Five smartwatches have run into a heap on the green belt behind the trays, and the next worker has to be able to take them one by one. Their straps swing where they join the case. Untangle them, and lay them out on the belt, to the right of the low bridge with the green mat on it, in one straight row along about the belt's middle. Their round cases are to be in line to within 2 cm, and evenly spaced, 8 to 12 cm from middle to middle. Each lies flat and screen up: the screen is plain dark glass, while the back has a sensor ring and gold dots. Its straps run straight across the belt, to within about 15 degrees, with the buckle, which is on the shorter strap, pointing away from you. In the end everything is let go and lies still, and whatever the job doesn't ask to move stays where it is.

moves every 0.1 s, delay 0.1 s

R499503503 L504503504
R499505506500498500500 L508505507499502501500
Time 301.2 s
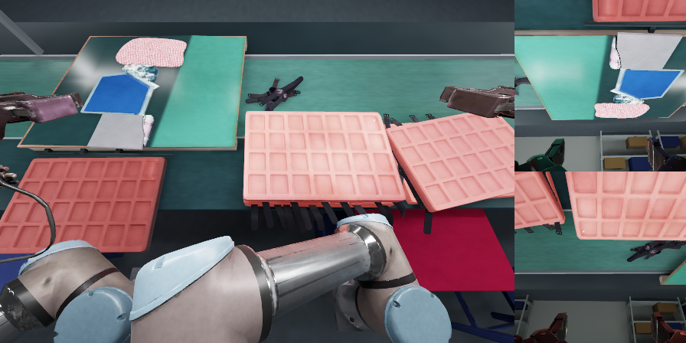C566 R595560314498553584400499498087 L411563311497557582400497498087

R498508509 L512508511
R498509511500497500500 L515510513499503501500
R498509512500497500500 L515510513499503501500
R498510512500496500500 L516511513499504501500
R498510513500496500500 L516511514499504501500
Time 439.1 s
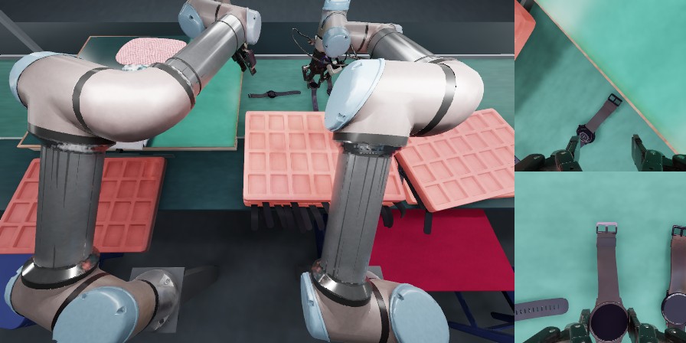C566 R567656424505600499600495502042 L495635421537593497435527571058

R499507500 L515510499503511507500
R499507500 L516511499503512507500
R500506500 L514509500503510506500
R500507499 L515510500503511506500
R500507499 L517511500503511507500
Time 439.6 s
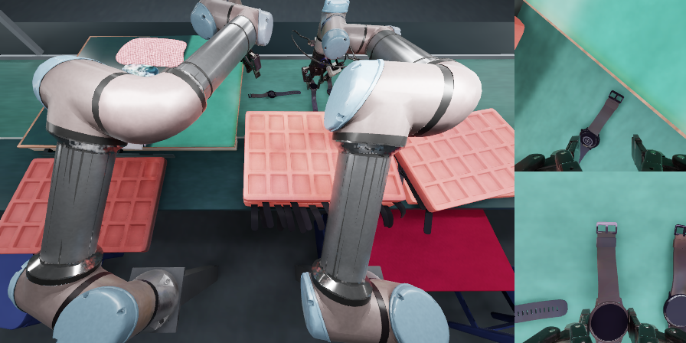C566 R567658424505600499600495502042 L499638421530595497442521579058

R499506499 L514509499503510506500
R499507500 L515510499503511507500
R499507500 L516510499503512507500
R499506500 L514509499503510506500
R499507500 L515510499503511507500
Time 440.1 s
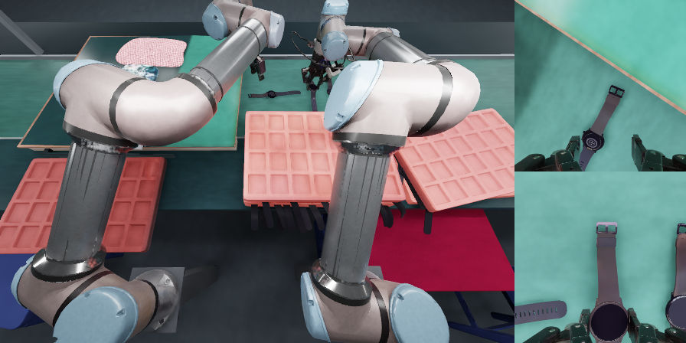C566 R567659424505600499600495502042 L504640421523597497451514586058

R499507499 L517511499503511507500
R500507499 L514509500503510506500
R500507499 L515510500503510506500
R500507499 L515509500503510506500
R499506500 L514509499503510506500
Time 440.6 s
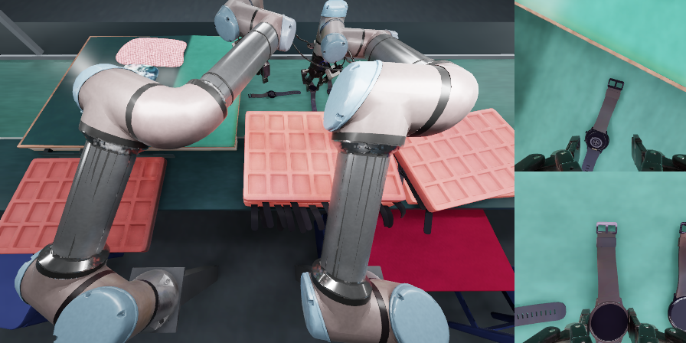C566 R567660424505600499600495502042 L508642421517599498459509591058

R499506500 L514509499502510506500
R499506500 L513509499502510506500
R499506500 L512509499502509506500
R499505500 L511508500502508505500
R499505499 L510508500502508505500
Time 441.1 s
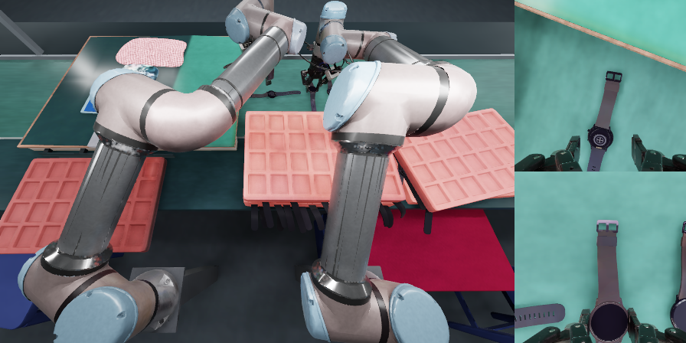C566 R567662424505600499600495502042 L512644420511599499468505595058

R500505499 L510507500502507504500
R500505499 L509507500502506504500
R500505499 L508506500502506504500
R499504500 L507506500502505503500
R499504500 L507505500501505503500
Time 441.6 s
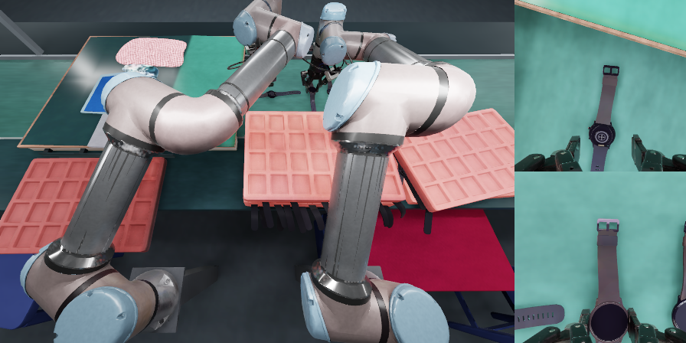C566 R567663424505600499600495502042 L515646420506600501475501597058

R499504500 L506505500501504502500
R499503500 L505504500501504502500
R499503500 L504504500501503502500
R500502500 L504504500501503502500
L504504500501503502500
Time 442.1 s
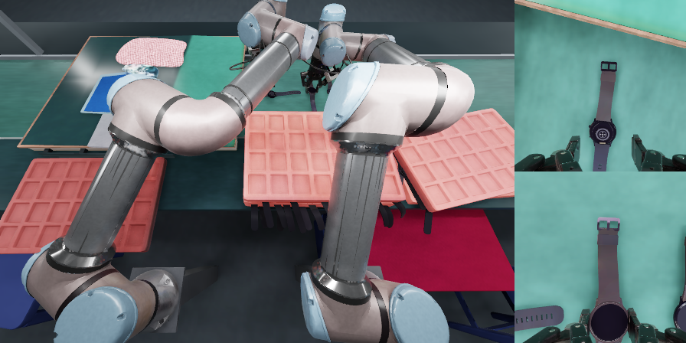C566 R567663424505600499600495502042 L517647420504600502479499598058

R500502499 L504504500500503502500
L504504500500503502500
L504504500500503502500
L504504500501503502500
R500500500 L503504500501503502500
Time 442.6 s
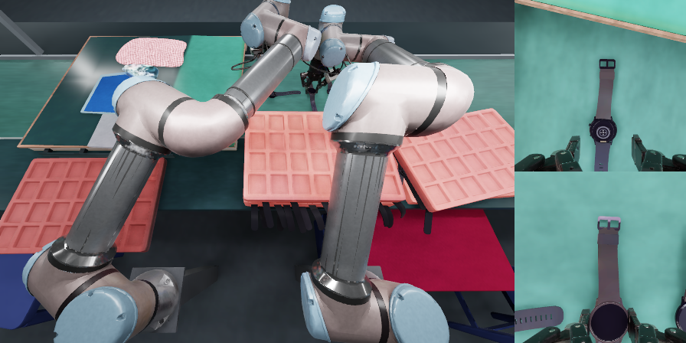C566 R567664424505600499600495501042 L518647420502600502482498598058

L503504500501502502500
R500500501 L503505500501502502500
L503505500
R500501501 L503505500500502501500
L502504500
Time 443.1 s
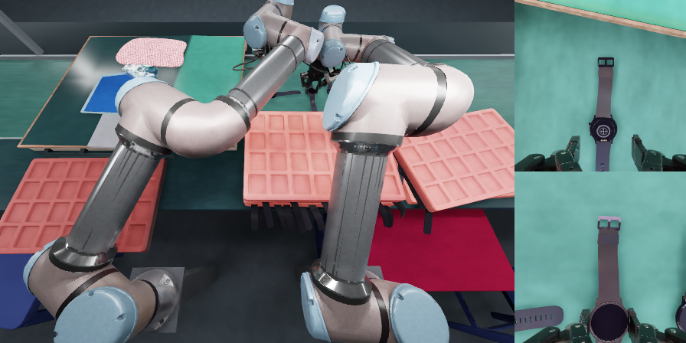C566 R567664424505600499600495502042 L519648420500600503485497599058

L502503500
L501503500
L501502500
hold
hold
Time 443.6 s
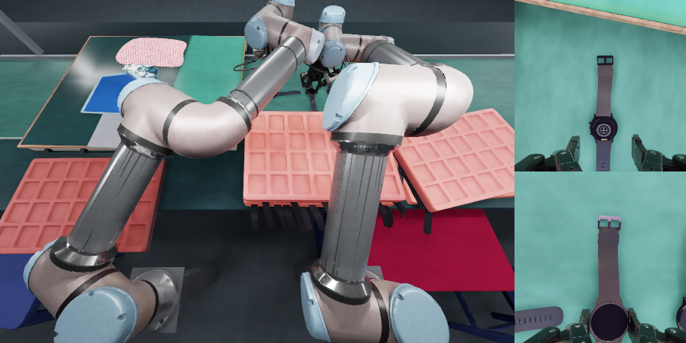C566 R567665424505600499600495502042 L520648420500600503486497599058

hold
hold
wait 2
R500499499500500501517 L499503500
R500499499500500501517 L499507500
R500493499500500500517 L499511500
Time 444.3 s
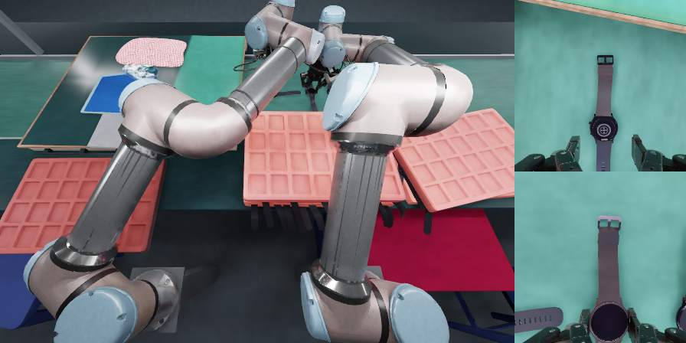C566 R567665424504600499600496502042 L520649420500600503486497599058

R500487499500500500517 L499513500
R500487499500500500517 L499510500
R500483500 L499510500
R500480501 L499510500
R500482501 L499508501
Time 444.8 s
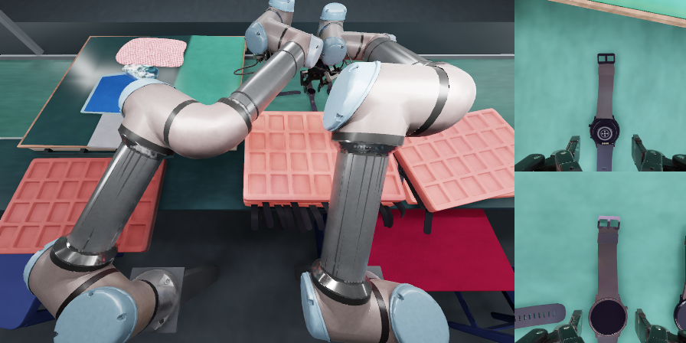C566 R567662424504600498600496502059 L520652420500600503486497599058

R501479500 L499510501
R501478499 L499511501
R501481499 L499510500
R502480498498503504500 L499511500
R502479496496506507500 L498512500
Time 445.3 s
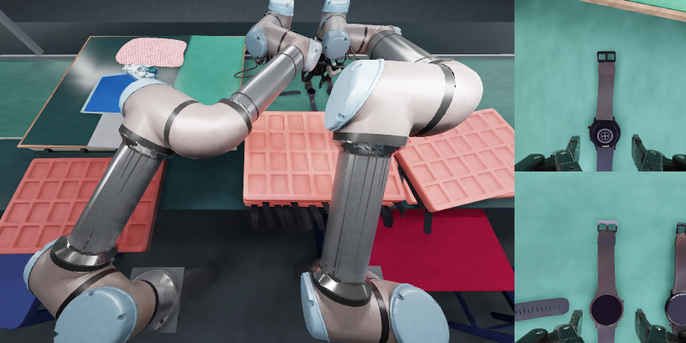C566 R567657424504600498600496502059 L520655420500600503486497599058

R502482496496506507500 L498510501
R503482494495508510500 L499511501
R503483493494508511500 L499511501
R504483493494508511500 L499510501
R504484492493509512500 L499510500
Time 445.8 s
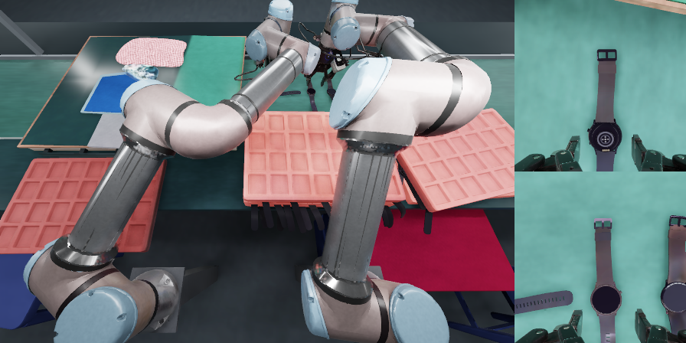C566 R567653423496600494600503496059 L520657420500600503486497599058

R504485492493509512500 L498510500
R504488492493509512500 L498510500
R503489493493508511500 L498509501
R503490494493508510500 L499508501
R503491494494507509500 L499507501
